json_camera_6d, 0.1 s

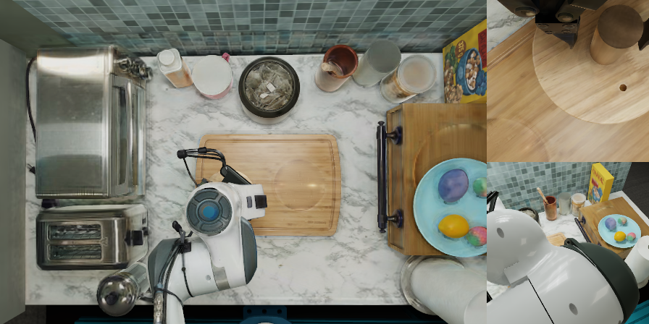R -39 94 885, 4 5 100, -77 -63 6, 51. Camera 1051, -4 -4 -100
{"arm": {"position": [-0.039, 0.094, 0.885], "rotation": [-0.637, 0.771, -0.013, -0.770, -0.635, 0.065], "gripper": 0.051}}

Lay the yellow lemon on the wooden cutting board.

{"arm": {"position": [-0.039, 0.091, 0.878], "rotation": [-0.639, 0.769, -0.002, -0.768, -0.638, 0.056], "gripper": 0.052}}
